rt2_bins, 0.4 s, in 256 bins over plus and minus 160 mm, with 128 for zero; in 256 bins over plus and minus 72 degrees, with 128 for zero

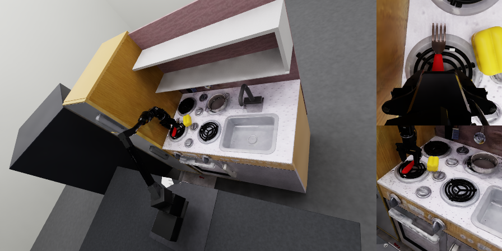R 370 214 46, 0 3 -100, 19 -98 -3, 46. Camera -1 -503 731, 38 61 -69, 30 -79 -54

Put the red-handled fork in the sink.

0 129 129 113 128 128 128 51
